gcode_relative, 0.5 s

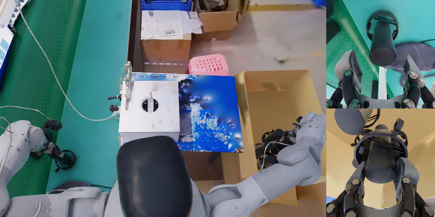R 328 -678 33, -1 1 -100, -71 -71 0, 52. L 233 469 187, 0 0 -100, -26 -97 0, 80. Camera -37 -38 1181, 44 1 -90, 0 -100 -1

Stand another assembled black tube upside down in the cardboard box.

T1 G91 G1 X0.9 Y-0.8 Z-46.4 A0.0 B0.0 C0.0 S31.8
T2 G91 G1 X0.0 Y0.1 Z-20.1 A0.0 B0.2 C0.1 S75.9
